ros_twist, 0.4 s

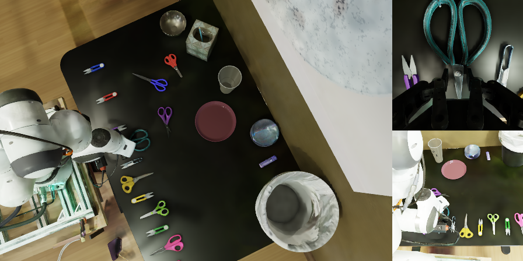R 290 -10 20, 1 0 -100, -1 -100 0, 36. Camera 559 -240 1414, 4 12 -99, 93 -37 -1

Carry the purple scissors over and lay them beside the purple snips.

twist: {linear: {x: 0.025, y: 0.004, z: 0.099}, angular: {x: 0.00, y: 0.01, z: 0.16}}
gripper: {position: 0.035}
